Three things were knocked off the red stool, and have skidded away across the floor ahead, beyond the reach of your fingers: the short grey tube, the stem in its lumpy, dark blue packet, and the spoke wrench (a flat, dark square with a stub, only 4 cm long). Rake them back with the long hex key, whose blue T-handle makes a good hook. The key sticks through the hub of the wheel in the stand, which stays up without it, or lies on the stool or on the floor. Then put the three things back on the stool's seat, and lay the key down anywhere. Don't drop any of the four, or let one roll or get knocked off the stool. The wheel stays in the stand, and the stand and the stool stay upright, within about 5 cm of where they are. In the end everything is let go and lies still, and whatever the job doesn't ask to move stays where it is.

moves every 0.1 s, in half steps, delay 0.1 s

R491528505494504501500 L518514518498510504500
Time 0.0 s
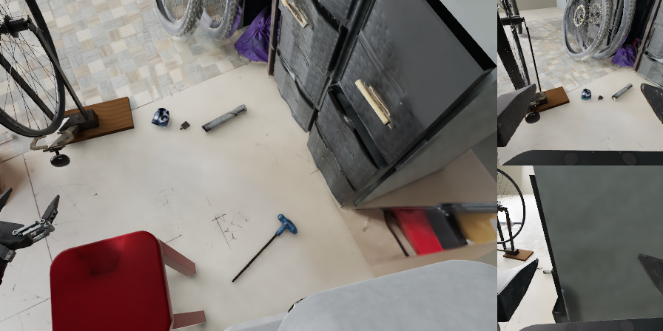C567 R615626326444525579582501557102e637647187 L388666309515528595599498485102e437689186

R485558510487508505500 L536528537493518505500
R483548506489506505500e495462473 L529524530494514503500e465476486
R479546506487506505494e498446468 L531524528494514503492e462470481
R477566503481508504494 L540538533491520507492
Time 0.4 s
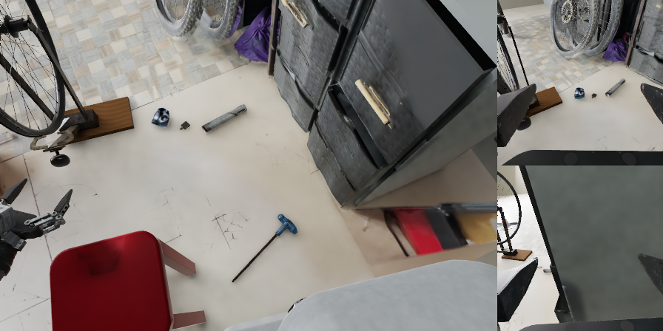C567 R612636328448529581585507552100e636643184 L394670315524532592597500474100e432686186

R469574502481508506500 L549540540491522507494
R480548502487506505500e500454482 L529526528494514503500
R474544497487504505500e504436480 L533524524494514503494e462472497
R473564493481506506500 L545532528491518507494e454466498
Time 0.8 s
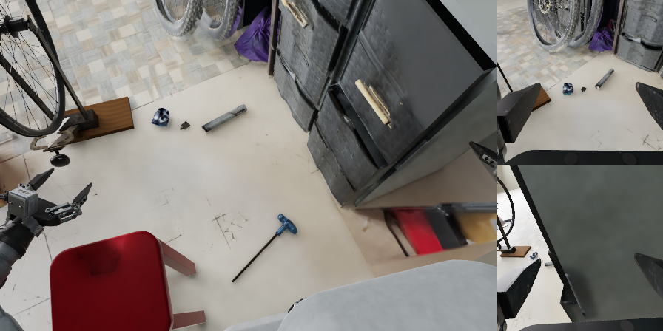C567 R609646329451535580587515547096e635637180 L401676321533537587593502464093e425682186

R463570489479506509500 L555542529489522509500
R475544493487504506500e507448493 L534528520494514503500
R473542491487504506494e511432495 L536526517494514503495
R468562484479506508494 L548534520491518507495e462472514
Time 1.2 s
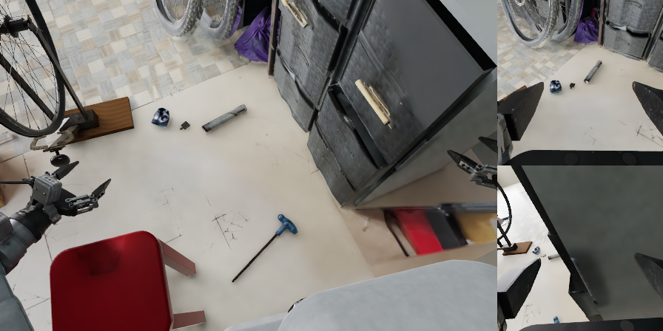C567 R603658328453542578588525539095e636627179 L411683326543544579587503451087e417677188

R458566481477506509500 L558536523491522509500e455468521
R469542488485502506500e515448510 L537526515493514505500
R469540486487502508500e518434514 L537526511493514505495
R468558480479506508500 L549534512491518507495
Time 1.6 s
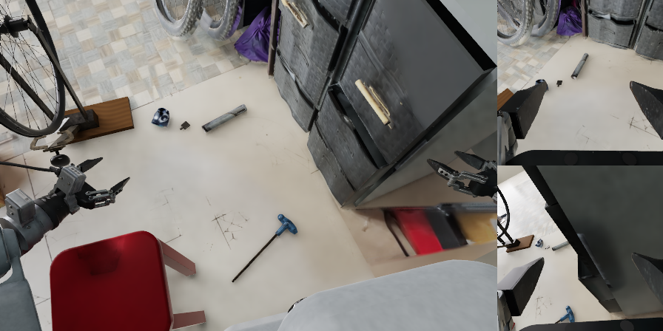C567 R598666326453548575588534533091e638620179 L420688329549550572581504442084e412673191

R459564477477506509500 L559538513489520509500
R468540484487502508500e514476518 L539526509493514505500
R468540484487502508494e516474520 L540526505493514505494
R464556480479504508494 L548536504491518507494e473476527
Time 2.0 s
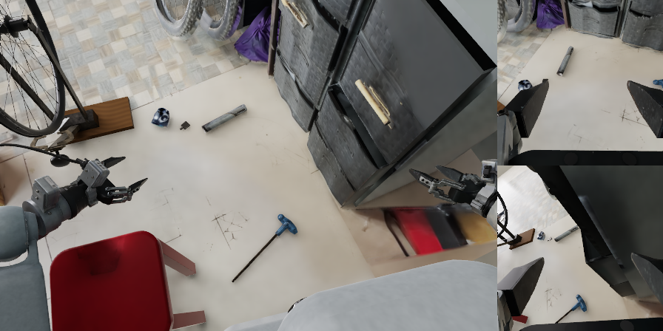C567 R592677323453554570587543525090e641614183 L430695331554556562573504432079e408670197

R455560474477506509500 L558538503489522509500e470474535
R470538482487504508500 L536528502493514507500
R468538482487502508500 L536526498493512505495
R464550480481506508500 L545534495491516507495
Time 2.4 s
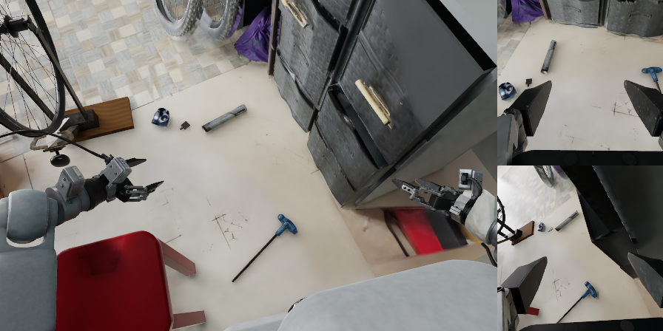C567 R585688318453560564585551515085e645612188 L441702332559563551564503423073e403667203

R457556477479506509500 L555540495489520507500
R466534484487502508500 L536526498493514505500e484486528
R470536484487504506495 L535526496493514505495e485484526
R464550482483506506495 L540536489493518509495
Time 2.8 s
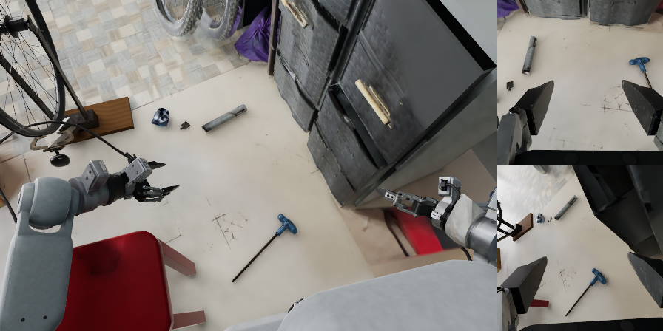C567 R579696315452564559582556506084e649613193 L449708331561568541555501417069e402666209

R453556476481506510500 L550542486491522507500
R468536484487504506500 L535526492494514503500
R470538482485504504500 L529526491495514505495
R464548482481506506500 L536534482493518507495e492488531
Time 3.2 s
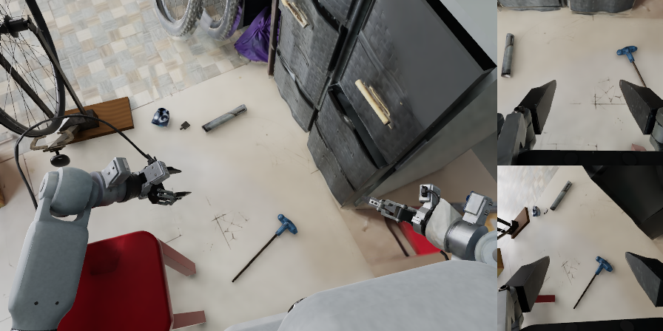C567 R572705312451569554580560496080e653615201 L457715328562573530544499410065e401666215

R455556476481506508500 L549540480491522507500e491488537
R474538485487504505500 L526528487493514505500
R474540485486504502494 L524526485496514503495
R465552486483508504494 L529536477493520505495
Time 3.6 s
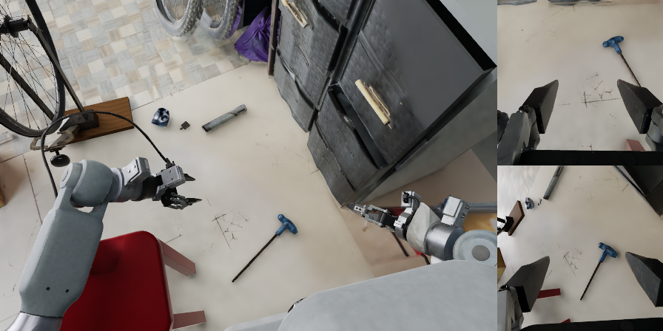C567 R565714308451573548577562485080e658618213 L464721325562576519533496406061e400665221

R456560479481508504500 L540542473491522507500e500494536
R474540485486504502500 L524526485495514505500e491484527
R473540487486504500500e508508584 L519526480495514505495
R467552488484508500500e504490652 L517536474495520505495
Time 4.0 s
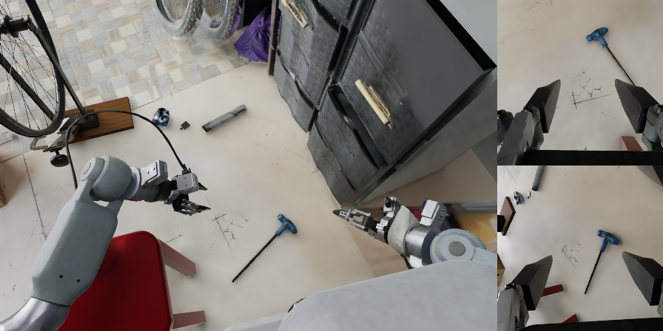C567 R558724306451576542574562474075e661621229 L471728320560579507521493402056e401664227

R460560483482506500500 L528542467493524505500
R479542487488502499500 L519528480496514503500e495488524
R462540495488508503495e479616457 L514520486496510502500e491480521
R460552497484508498495 L506524481495512505500
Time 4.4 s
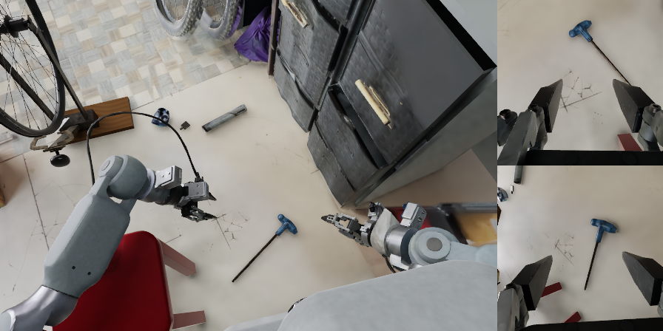C567 R551735303454582535573557463074e659634239 L476735314558581496507490401053e401664231

R452558496482510498500 L513528477495514505500
R469536502490506499500 L512518485498510502500
R469538502488506497500 L504506497e490480513
R469554502485510492500 Le486474512
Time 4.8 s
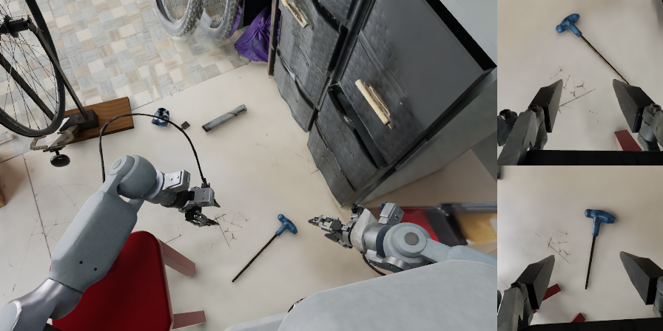C567 R545743302457585530572552454070e652653235 L478739311557582491501488401053e401664234

R455560503483510492500 L492502501
R473540503489506495500 L496502500
R473540509489506493494
R473556509486510484494e425582517 Le491480509
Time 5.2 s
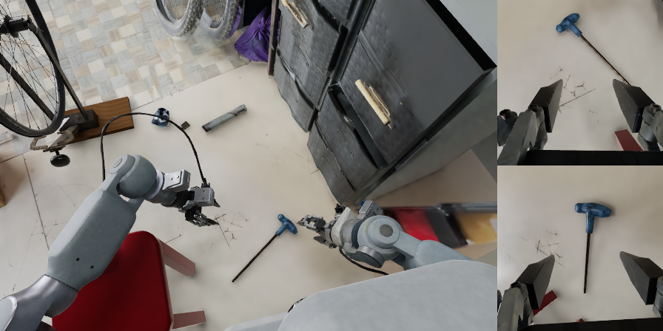C567 R539755302465591522572541444069e640672237 L478739311556582490501488401053e400660235

R460562513484512484500e411588523 Le489476511
R475538507489506493500 L496502502
R482534514493504491500 L500500500
R482542514490506485500
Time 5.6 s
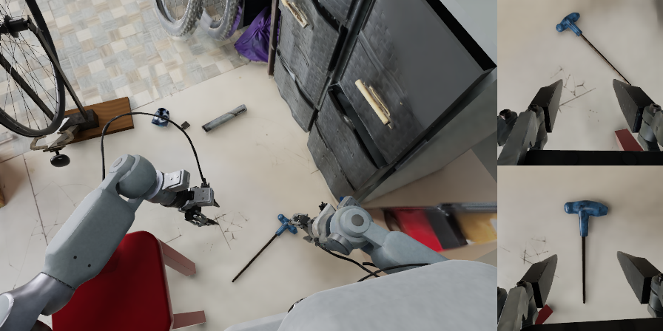C567 R533763304473595516571531437065e628684241 L477739311556582490501488401053e399659236

R474542515490508487500
R482534514492506487500 Le491480509
R491522507495502491500 Le491480509
R489518507497502496500e486504533
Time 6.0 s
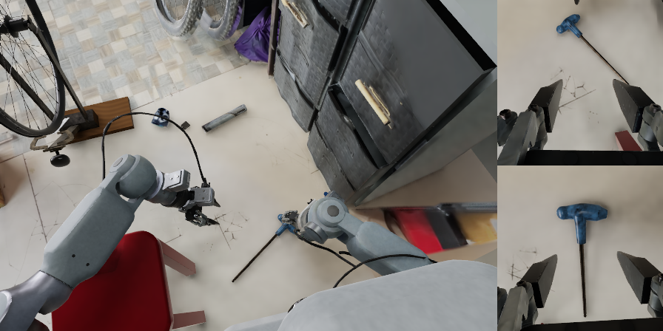C567 R529770307483598511571520432065e617690248 L477739311556582490501488401053e398657237

R493520505495504493500e487502537
R495518507495502493500
R494514503497502496500
R494512501497502496500
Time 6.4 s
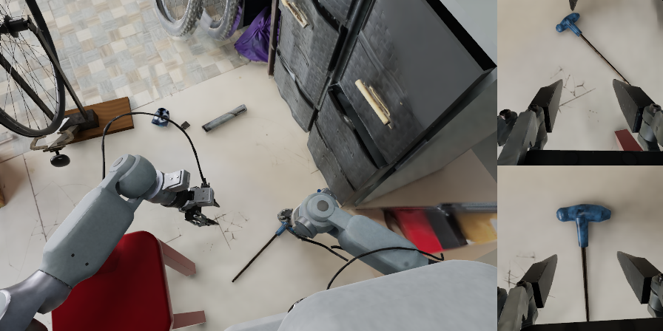C567 R528774308487599509570515430065e614691253 L478739311556582490501488401053e398656237

R494510501e493498527 Le493484507
R496510503498500496500e498494532 Le493482507
R499510506499500494500
R498510502
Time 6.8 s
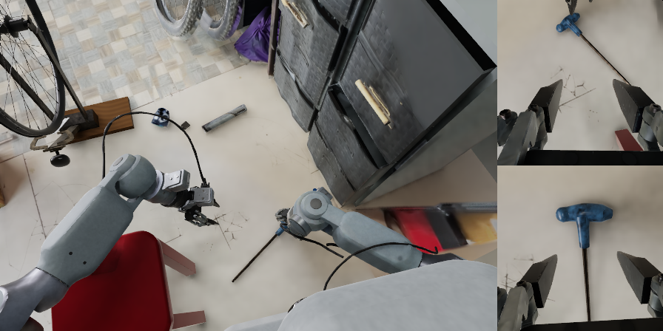C567 R527775309490599507570512429065e613691256 L477739311556582490501488401053e397654238

R496506500
Re501496512
Re501496512
hold
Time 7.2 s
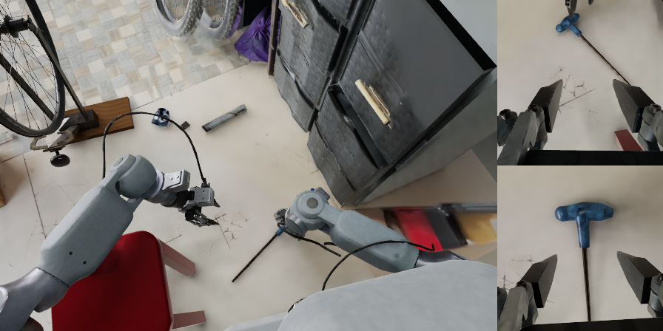C567 R527776309490599507570511429065e612691258 L478739311556582490501488401053e397654238

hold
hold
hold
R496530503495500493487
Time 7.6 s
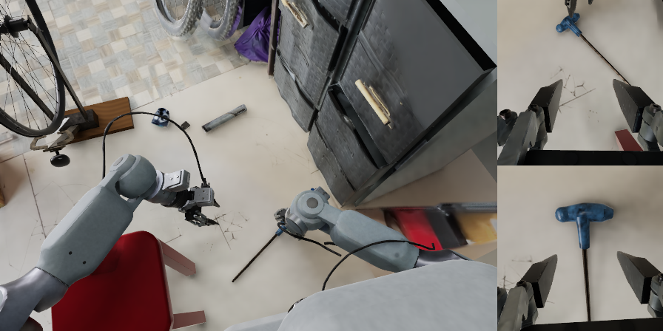C567 R527776309491599507570511429065e611691259 L478739311556582490501488401053e397654238

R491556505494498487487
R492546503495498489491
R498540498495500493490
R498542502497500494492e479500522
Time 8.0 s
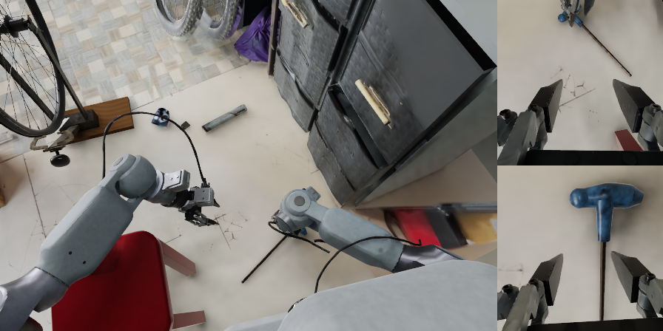C567 R525784309497600503571505429051e605693262 L478739311556582490501488401053e397654238

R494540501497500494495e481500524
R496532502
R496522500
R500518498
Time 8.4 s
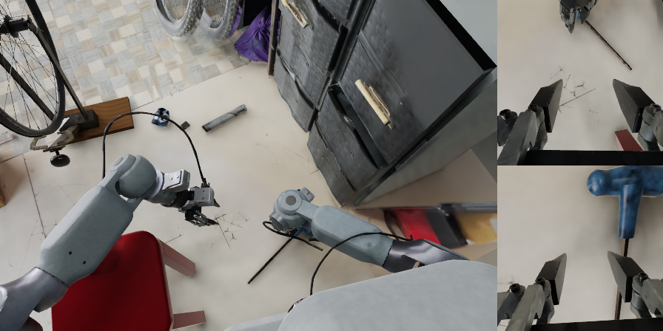C567 R525791310500600502571501429045e601693265 L478739311556582490501488401053e397654238

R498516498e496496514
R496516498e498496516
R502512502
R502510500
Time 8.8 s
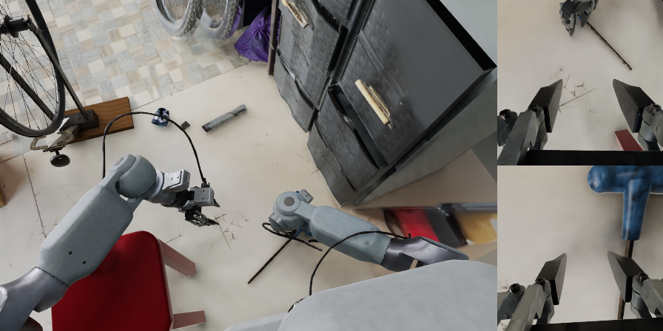C567 R524795310500600502571501429045e601693266 L478739311556582490501488401053e397654238

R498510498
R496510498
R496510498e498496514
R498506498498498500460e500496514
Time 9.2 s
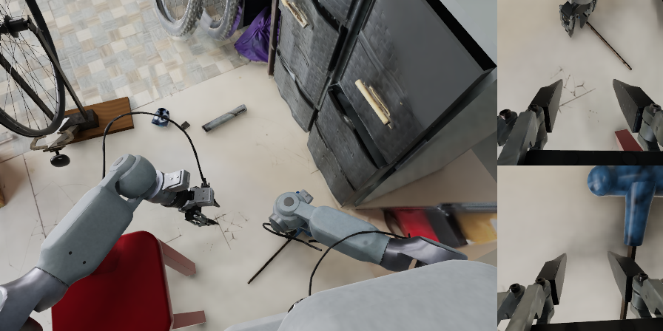C567 R524797309499600501571501429045e601693267 L478739311556582490501488401053e397654238

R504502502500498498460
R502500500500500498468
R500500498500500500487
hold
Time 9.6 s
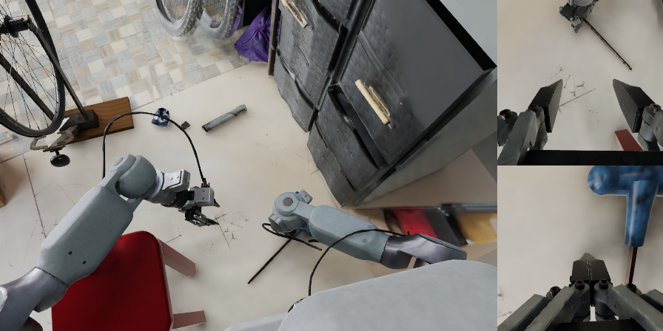C567 R525797310500600501571501430000e601693268 L478739311556582490501488401053e397654238

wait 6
R500470500500500500525
R500442500500500500525
R518436500502502500538
R538444499502504502524
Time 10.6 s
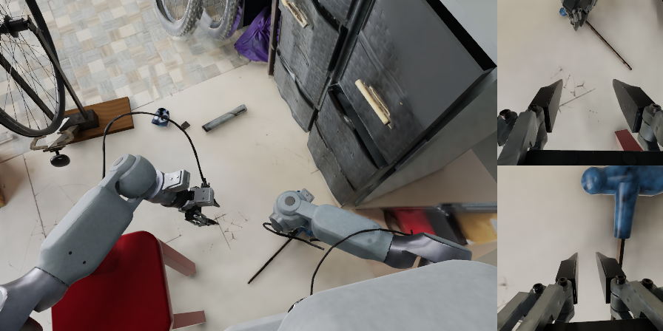C567 R526790309501600501571500430025e604691268 L478739311556582490501488401053e397654238

R560476491500506500515
R558498489500508500505
R540506489e538480499
R521520496e517488506
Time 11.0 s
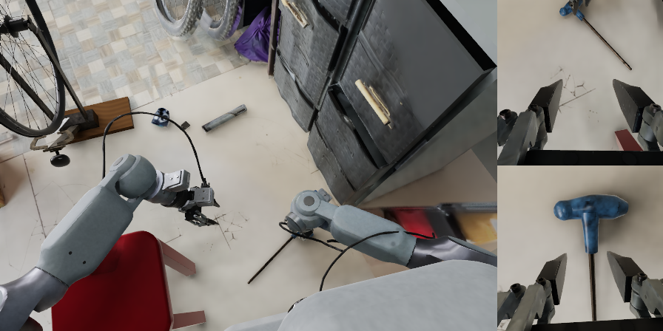C567 R538787307500600501567500426045e614688266 L478739311556582490501488401053e397654238

R508528503
R508532497
R505522495
R503520494
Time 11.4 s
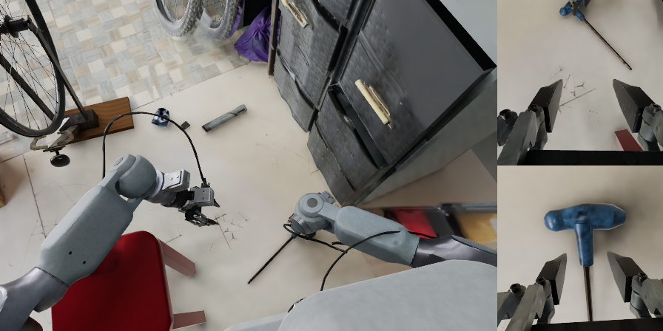C567 R539791308500600502568501426045e615687266 L478739311556582490501488401053e397654238

R498518498
R500518496
R500516498
R500514498e499498510
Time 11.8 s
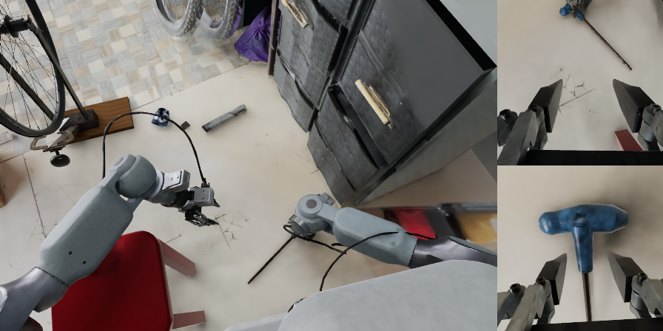C567 R539795307500600502568501426045e614688266 L478739311556582490501488401053e397654238

R498512496e499496512
R502510502
R504512502
R502508502
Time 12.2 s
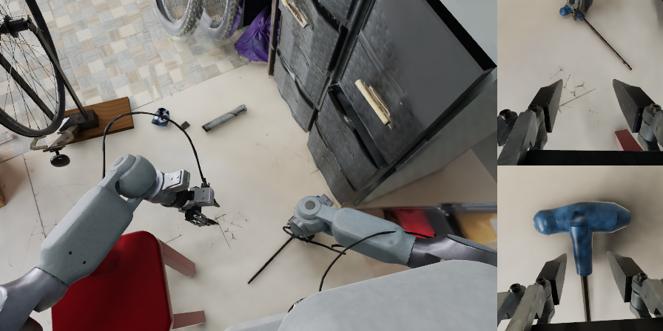C567 R539796307500600501568501426045e614687267 L478739311556582490501488401053e397654238

R498502500500500500460
R496500500500500500460
R498500500500500500468
R498500500500500500481
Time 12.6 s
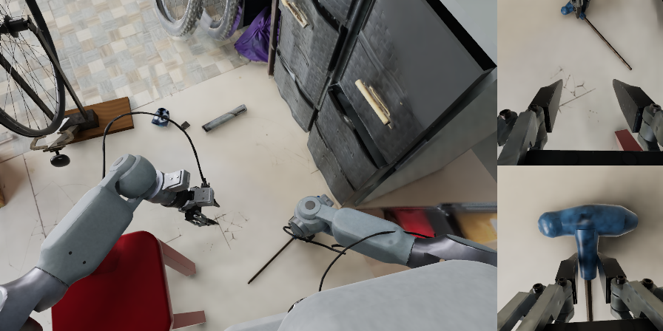C567 R539797307500600501568501426020e614687267 L478739311556582490501488401053e397654238

R498500500500500500481
R498500500500500500481
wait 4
R494472497500504500490
R487442494500506502490
R459446489497516506490
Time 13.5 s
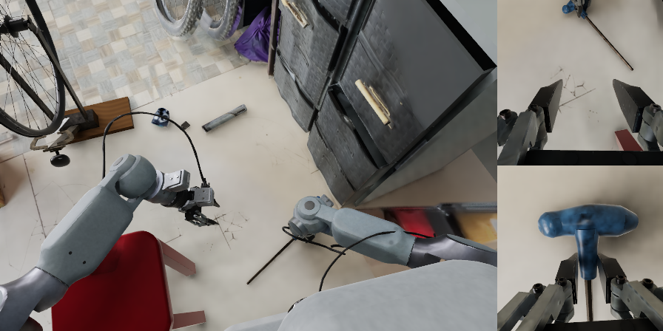C567 R539794306501600501566500425020e614688267 L478739311556582490501488401053e397654238

R443464485497524508490
R442478481497522508490
R458484483494524513490
R465486488494528519490
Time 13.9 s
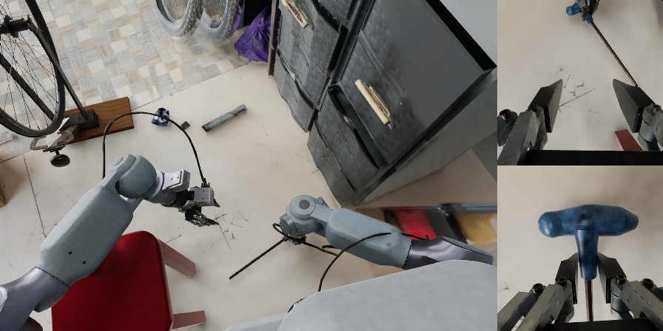C567 R529787303496600498554501416020e611689265 L478739311556582490501488401053e397654238

R484492498497518512490
R492492501496518514490
R491490505495524522490
R501492506495526526490
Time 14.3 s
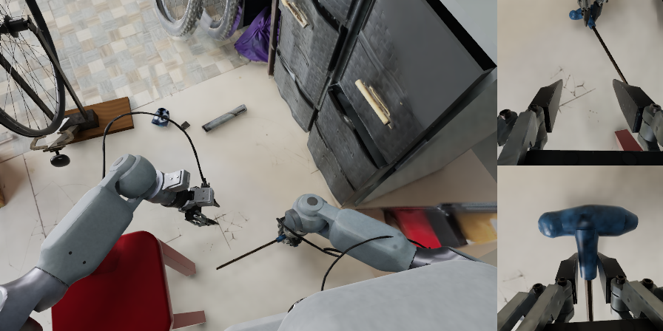C567 R524785302481598496537504407020e613691257 L478739311556582490501488401053e397654238

R507492509495526528490e519502428
R511492511495526528490e515502425
R509492509493528527490
R511492511495528526490
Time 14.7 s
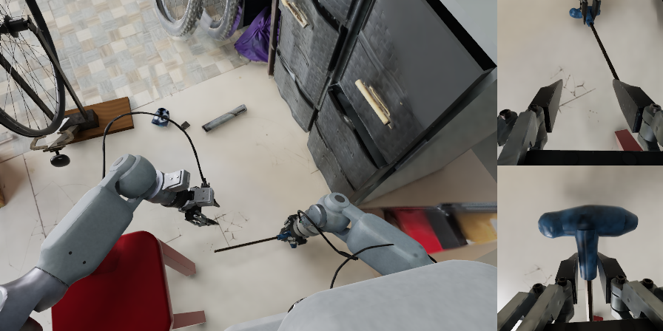C567 R524783303462593497521505402020e617691246 L478739311556582490501488401053e397654238

R517496512495524524490
R515500508496514514490e486508448
R515500510498514514490e473512444
R501494506495520522490
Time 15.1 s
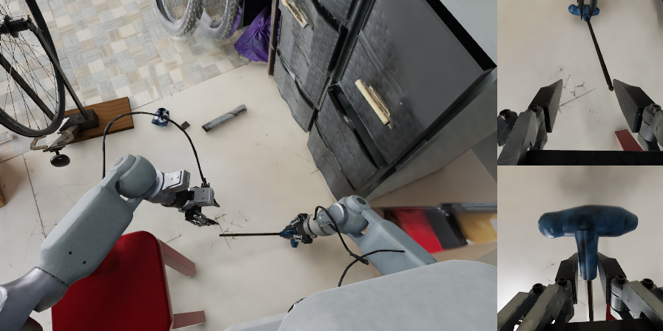C567 R525782305449586500506504400020e617691235 L478739311556582490501488401053e397654238

R513500506496518516490
R511498507496516514490e465510453
R507496509496516518490e452514448
R507500505497512512490
